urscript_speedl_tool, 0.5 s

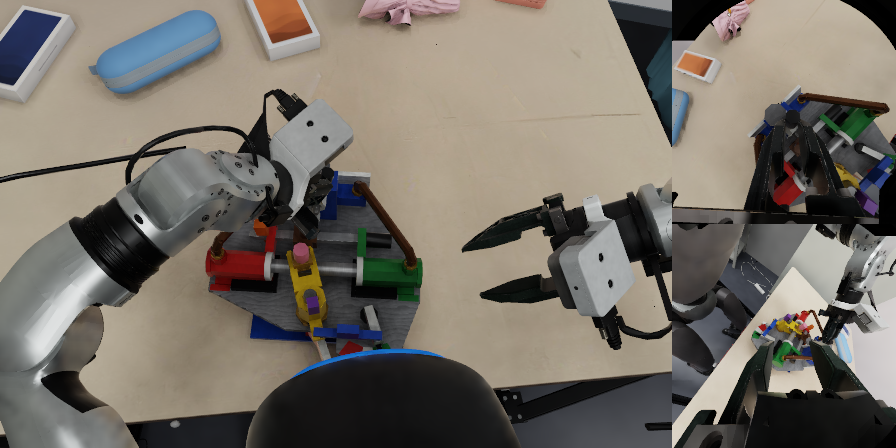R 129 448 190, -85 53 -6, -40 -56 73, 41. L -17 514 320, 42 75 51, 66 13 -74, 13. Camera 696, 0 89 46, 100 0 0

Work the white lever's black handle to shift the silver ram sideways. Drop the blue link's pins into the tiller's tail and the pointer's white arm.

speedl(in_tool([0.000, 0.000, 0.000, 0.00, 0.00, 0.00]), a=5) # right
rq_move(123) # right
speedl(in_tool([-0.013, -0.015, -0.009, -0.20, 0.30, -0.23]), a=5) # left
rq_move(255) # left
